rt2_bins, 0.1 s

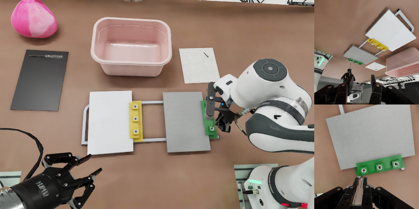R 230 -330 131, -6 -4 -100, 98 -21 -5, 10. L 65 97 318, 46 -58 -67, 78 62 0, 38. Camera 10 -9 859, 37 -11 -92, -4 -99 10

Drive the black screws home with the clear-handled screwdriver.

0 128 128 128 128 128 128 255 128 128 128 128 128 128 139
